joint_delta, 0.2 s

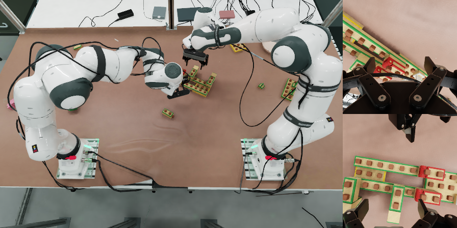R joints 14 27 23 -104 -4 125 -124, 490 -143 134, -17 6 -98, 33 94 0, 88. L joints -68 27 10 -113 30 150 80, 375 -30 107, 38 -4 -92, -22 97 -13, 88. Camera -268 -27 1087, 42 2 -91, 0 -100 -2

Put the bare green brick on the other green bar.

R499500501500500499500501 L627477424475324526627501
